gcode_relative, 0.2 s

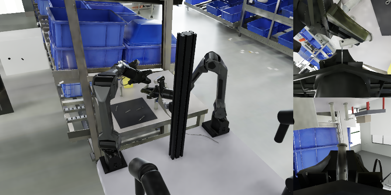R 288 12 119, 78 61 -14, -60 79 13, 13. L 308 -15 158, 18 -76 -62, 52 61 -60, 1. Camera -811 448 870, 77 -31 -56, -38 -93 0

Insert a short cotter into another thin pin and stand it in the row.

T1 G91 G1 X-0.4 Y0.4 Z0.1 A0.0 B0.0 C0.0 S0.0
T2 G91 G1 X0.0 Y0.0 Z0.0 A0.0 B0.0 C0.0 S0.0
